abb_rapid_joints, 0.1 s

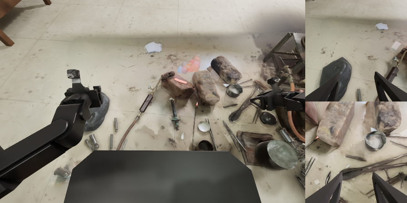R joints -34 53 63 -41 -54 34 6, 564 -485 179, 55 28 -79, 45 -89 0, 50. L joints 9 -44 -47 116 41 55 -24, 520 269 329, 86 7 -50, 9 -100 1, 58. Torso joints 329. Base. Camera 219 27 765, 49 1 -87, 1 -100 -1
T_ROB_R: MoveAbsJ [-34.4,52.7,63.3,-41.2,-54.1,34.4,5.9], vmax, fine, tool0;
T_ROB_R: g_MoveTo 50.1;
T_ROB_L: MoveAbsJ [8.6,-44.2,-46.6,115.5,40.7,55.3,-24.2], vmax, fine, tool0;
T_ROB_L: g_MoveTo 58.3;
Set_torso [328.8];
Set_base [0.0,0.0,0.0];

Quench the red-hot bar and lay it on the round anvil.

T_ROB_R: g_MoveTo 49.8;
T_ROB_L: g_MoveTo 59.4;
Set_base [-5.2,1.1,1.0];
